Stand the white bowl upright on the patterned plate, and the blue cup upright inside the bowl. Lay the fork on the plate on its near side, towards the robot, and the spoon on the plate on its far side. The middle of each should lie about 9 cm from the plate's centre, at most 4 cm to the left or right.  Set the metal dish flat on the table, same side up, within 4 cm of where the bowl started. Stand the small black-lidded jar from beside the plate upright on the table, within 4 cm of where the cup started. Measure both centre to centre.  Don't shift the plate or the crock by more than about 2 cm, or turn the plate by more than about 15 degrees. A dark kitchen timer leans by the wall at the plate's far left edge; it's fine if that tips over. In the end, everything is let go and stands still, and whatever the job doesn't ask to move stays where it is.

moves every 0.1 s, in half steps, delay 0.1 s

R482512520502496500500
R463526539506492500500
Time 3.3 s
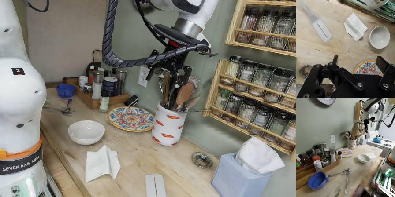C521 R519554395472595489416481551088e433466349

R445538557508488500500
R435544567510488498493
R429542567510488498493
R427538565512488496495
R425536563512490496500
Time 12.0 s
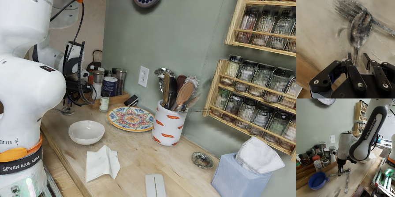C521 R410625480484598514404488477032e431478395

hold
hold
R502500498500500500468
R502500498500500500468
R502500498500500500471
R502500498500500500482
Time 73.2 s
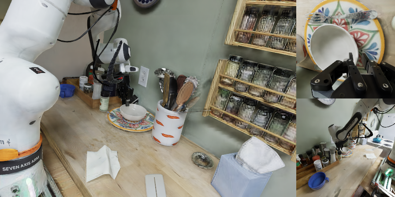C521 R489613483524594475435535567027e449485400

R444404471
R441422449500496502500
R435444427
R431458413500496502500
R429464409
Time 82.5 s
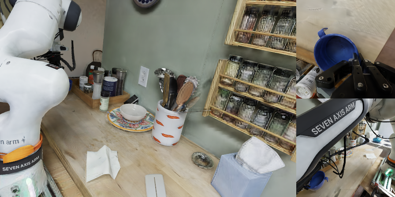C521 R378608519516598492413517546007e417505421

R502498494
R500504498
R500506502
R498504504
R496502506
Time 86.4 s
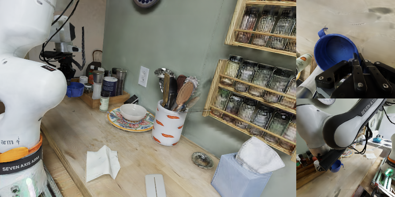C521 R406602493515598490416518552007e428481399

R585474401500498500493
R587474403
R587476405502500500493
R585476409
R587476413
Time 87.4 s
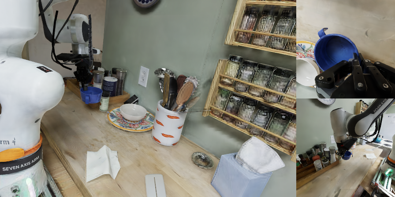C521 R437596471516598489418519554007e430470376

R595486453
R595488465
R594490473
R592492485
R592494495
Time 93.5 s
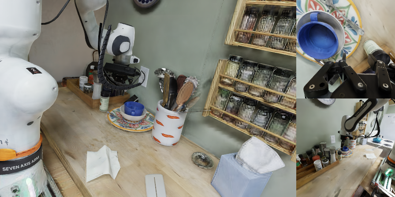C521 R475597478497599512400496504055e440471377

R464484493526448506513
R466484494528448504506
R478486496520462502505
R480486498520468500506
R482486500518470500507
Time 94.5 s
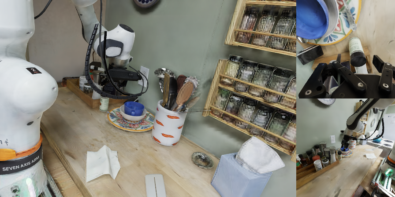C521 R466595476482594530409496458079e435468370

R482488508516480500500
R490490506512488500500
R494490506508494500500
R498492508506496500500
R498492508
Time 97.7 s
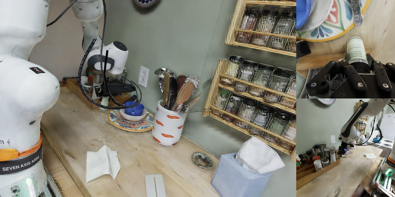C521 R459611485480591535414500449046e441474385

R502510498498500500460
R502510496
R502510494
R502510494
R502510494
R502480492
R502450488
R502450488
R502452488
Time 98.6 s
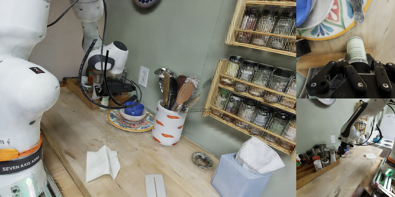C521 R458611485480591535414501449046e441474386

R500456486
R500462484
R500466484
R500468484
R500468486
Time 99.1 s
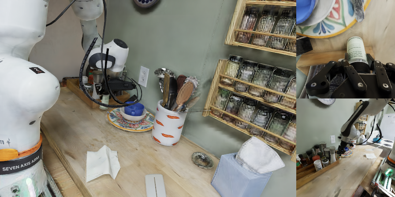C521 R459609486480592535414500449046e440473384

R500474486
R498484488
R498494490
R498502494
R500506500
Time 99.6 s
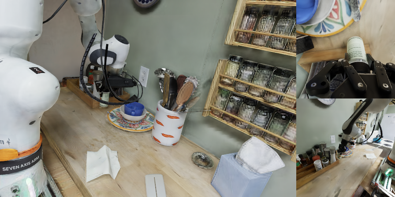C521 R459605484479591535414500449046e438472380

R500506504
R500504506
R502504506
R502504506
R502504506
R502504506
R502504506
R502504506
R502504506
R502502506
R502502508
R502500508
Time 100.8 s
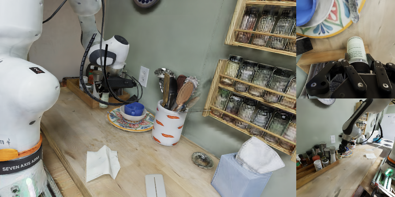C521 R459605483479592534414499449046e438472380

R502500506
R500500504
hold
hold
hold
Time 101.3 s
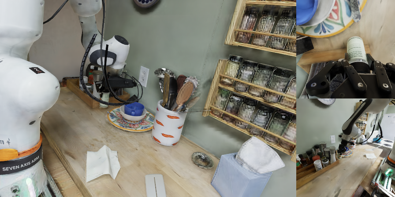C521 R459605484479592535414500449046e438472380

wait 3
R480496478500502500490
R461494455498504500490
R443490433498506500490
R423484427498510500490
R411476429498514498490
R407472435498516498490
R405474455500516498490
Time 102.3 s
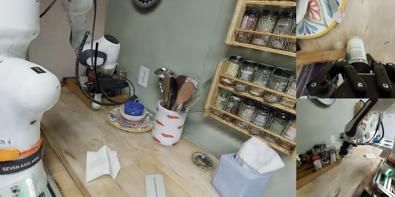C521 R448606478481592533413499451046e434470377

R406478475500516500490
R410482491500516500490
R416486509500516500490
R424490523500516500490
R430494533500514500490
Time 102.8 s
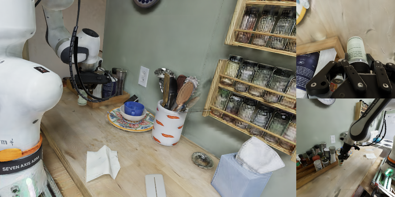C521 R429603478483592535410500457046e429469373

R433500547500514500490
R435506561500514502490
R435508571500512504490
R437510577500512504490
R437512579500512504490
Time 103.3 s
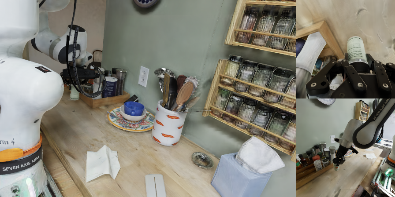C521 R416602487486592536408501462046e428470378

R441512579500514504490
R441512579500514504490
R441512581500512502490
R443510581500512502490
R445510579498512502490
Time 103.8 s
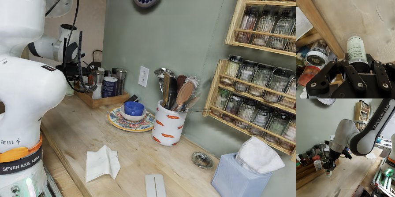C521 R403603500487591538406501466046e428475389

R451512571498510502490
R465512558496510500490
R475520546496508500490
R483524536494508498490
R488526528494506498490
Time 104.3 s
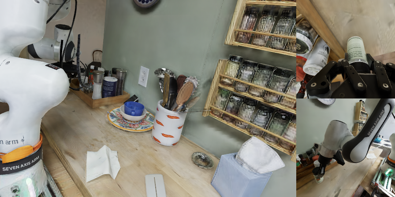C521 R394604512487590541405499470046e424480397

R492524522494506498490
R498524512494506498490
R504522506494506498490
R508522502496504498490
R508522500496504498490
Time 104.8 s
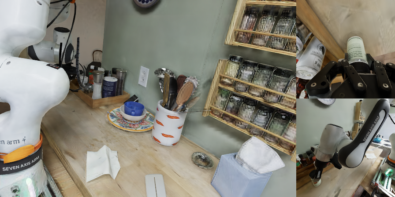C521 R391608515487591540404499471046e422483402

R508518500
R508516502
R506512502
R506508504
R506506504
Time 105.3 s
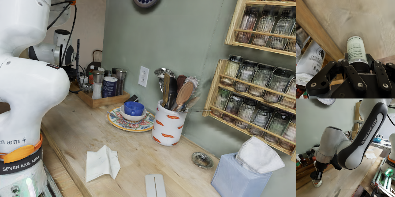C521 R392611515487591539404499471046e422484403

R506504504
R506502502
R506502502
R506502500
R504502500
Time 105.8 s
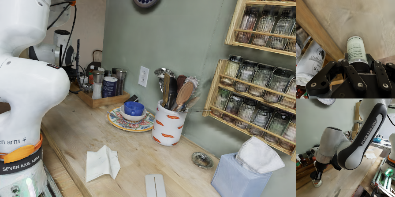C521 R392611515488591539404499472046e422484403

R502502500
hold
hold
hold
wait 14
R502502498500500500535
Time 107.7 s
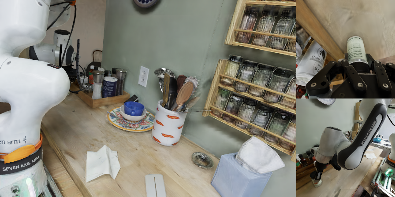C521 R392611515489591539404500473046e422485404

R502502498500500500535
R502502498500500500535
R500500500500500500527
R500496500500500500517
R500494502502500500508
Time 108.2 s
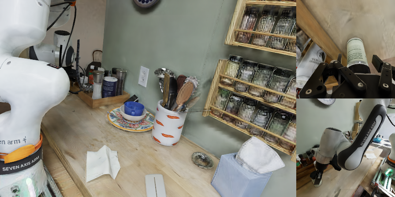C521 R392612515489592538404499473077e422485404

R500494502
R500494500
R500494500
R500496500
R502496500
R500496500
R500496500
R504454482
R511414464
R519382442
R527368418
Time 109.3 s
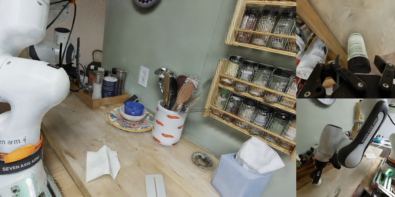C521 R393606516489591541404500473081e422482400

R547402403494506500500
R564442395494510498500
R574478395494512498500
R579500399494514498500
R581506405496516498500
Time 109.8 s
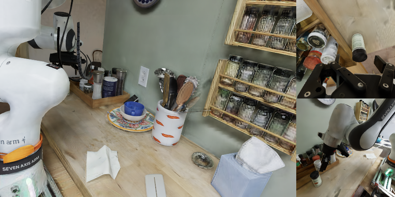C521 R401590504492591541403501477081e426472383

R581504411498518496500
R581500417500516496495
R581498419500516496495
R579498421500516498495
R581496423498516498500
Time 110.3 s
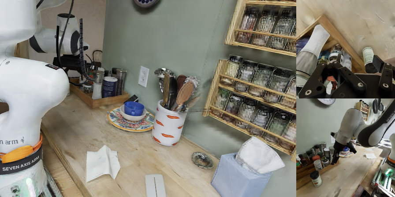C521 R416592491498592539401503487075e428469373

R583496425498516498500
R583496427496514498500
R585498429494514498500
R587498429492512498500
R587498431490510498500
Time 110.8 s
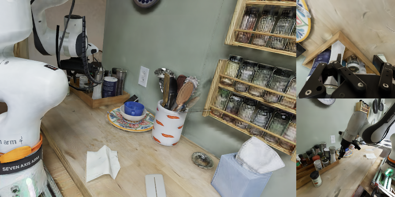C521 R431592481502593538400503498076e430467364

R589498433486510498495
R589498433484508500495
R589498437484508500495
R589498439484508500500
R587500439482508502500
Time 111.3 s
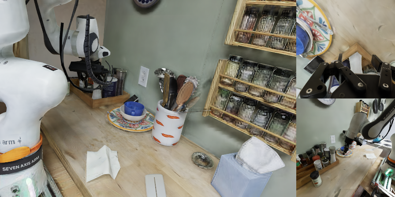C521 R448592471506595530400504507070e432466358

R585500441482506502500
R585498443484506502500
R585496445486506502500
R585496447486506500500
R585496447488506500495
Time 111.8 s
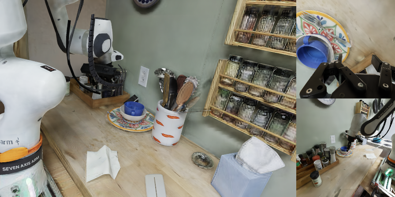C521 R464594461508598520401505515070e434466354

R585496445490506498495
R585496443490504498500
R583496439492504498500
R581496435494504498500
R579496433496504496500
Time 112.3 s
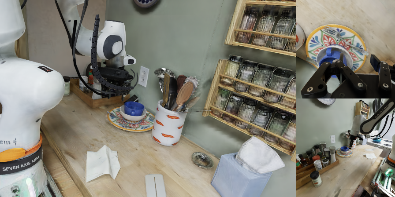C521 R480594452510598515403506522065e435466352

R575498429498504496500
R571500425500504496500
R569500425502502496500
R567500425506502496495
R567502427508502494495
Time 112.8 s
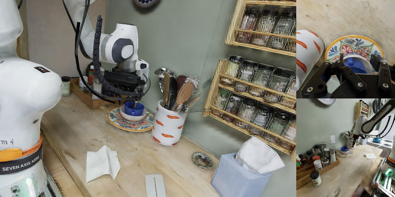C521 R495595440513598513404509528065e435467349

R567502427510502494500
R569504431512502492500
R571506433514504492500
R571506435514504492500
R575508439516506492500
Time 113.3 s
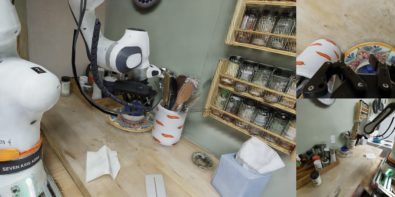C521 R509596428517597518406510534060e436467346

R579510443516506490500
R581514447518506490500
R583520451518508490495
R587524457518508490495
R589524463518508490500
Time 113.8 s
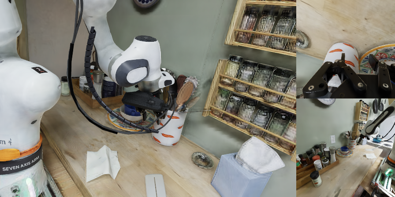C521 R524597417523593528410509542057e441468344

R593524465518510488500
R600520469518510486500
R606516470518510486500
R610514474520510486500
R612512476526512486500
